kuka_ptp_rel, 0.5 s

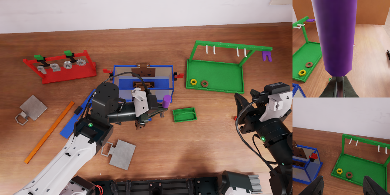R joints -13 34 52 -39 -22 -10, 242 -240 332, 92 16 -34, 19 -98 3, 41. L joints -29 74 41 11 53 18, 245 -30 242, 12 -97 -22, -99 -13 0, 6. Camera 72 27 797, 35 -1 -94, -4 -100 0

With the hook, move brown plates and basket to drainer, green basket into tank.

R: PTP_REL {A1 10.00, A2 2.79, A3 3.96, A4 -4.78, A5 -5.62, A6 -3.25}
R: GRIP(42.0)
L: GRIP(0.0)
